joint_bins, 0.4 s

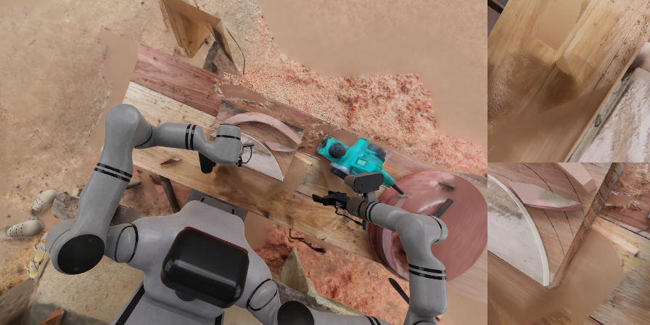R joints 35 44 -132 -86 -65 -77 162, 245 -320 164, -14 26 -95, 47 -83 -30, 62. L joints -71 -103 132 78 104 85 -17, 259 12 92, -11 -10 -99, 83 53 -15, 64. Camera 313 14 908, -9 -4 -99, 39 -92 0

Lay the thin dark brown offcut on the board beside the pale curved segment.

128 128 128 128 128 128 128 248 177 165 136 206 108 199 58 254
